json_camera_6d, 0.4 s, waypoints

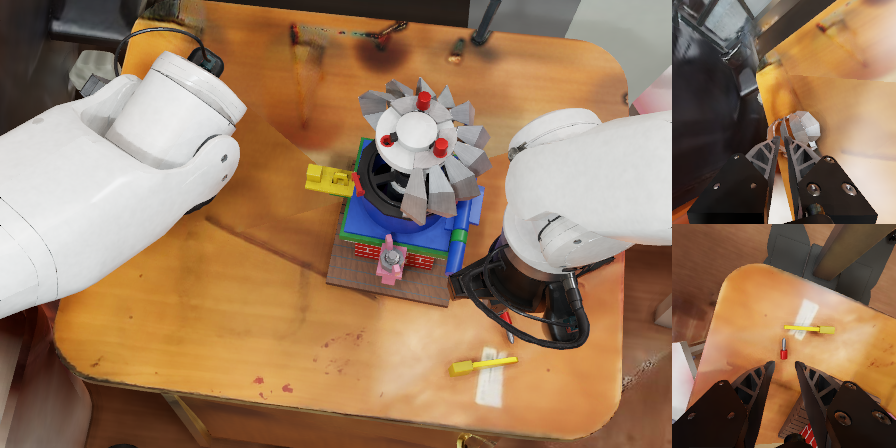R 172 72 913, 0 42 91, -97 22 -10, 28. L -186 -90 934, -23 -9 97, 80 56 24, 6. Camera 924, 0 -39 -92
{"right": {"position": [0.172, 0.072, 0.913], "rotation": [0.241, 0.880, -0.410, -0.971, 0.219, -0.100], "gripper": 0.028}, "left": {"position": [-0.186, -0.090, 0.934], "rotation": [0.561, -0.826, 0.054, 0.796, 0.556, 0.238], "gripper": 0.006}}

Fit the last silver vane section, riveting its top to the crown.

{"right": {"position": [0.171, 0.072, 0.913], "rotation": [0.240, 0.880, -0.409, -0.971, 0.219, -0.099], "gripper": 0.028}, "left": {"position": [-0.203, -0.091, 0.948], "rotation": [0.453, -0.867, 0.209, 0.799, 0.499, 0.336], "gripper": 0.006}}
